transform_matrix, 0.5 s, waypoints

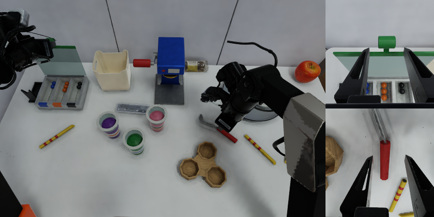R 357 -190 51, 7 6 -100, 77 -64 1, 39. L 551 388 196, 86 1 -50, 1 -100 0, 45. Camera 56 0 656, 50 2 -86, 3 -100 0
right matrix: 0.632 0.772 0.066 0.357 0.770 -0.635 0.060 -0.190 0.088 0.013 -0.996 0.051; gripper: 0.039
left matrix: 0.503 0.010 0.864 0.551 0.006 -1.000 0.008 0.388 0.864 0.001 -0.503 0.196; gripper: 0.045

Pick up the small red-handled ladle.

right matrix: 0.628 0.776 0.053 0.353 0.774 -0.630 0.056 -0.188 0.077 0.006 -0.997 0.015; gripper: 0.040
left matrix: 0.507 0.007 0.862 0.551 0.014 -1.000 0.000 0.387 0.862 0.012 -0.507 0.196
